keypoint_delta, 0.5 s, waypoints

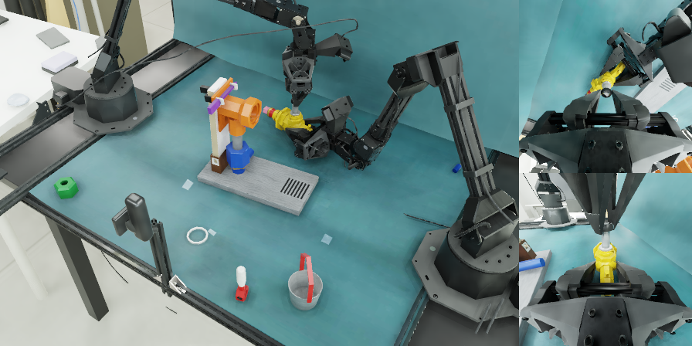R 92 765 984, -69 10 71, 72 1 70, 40. L 88 683 991, 3 100 0, 4 0 -100, 23. Camera 796, 0 69 73, 100 0 0

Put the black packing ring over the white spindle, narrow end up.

R500500499527502526470502471 L502508500494501505494501496
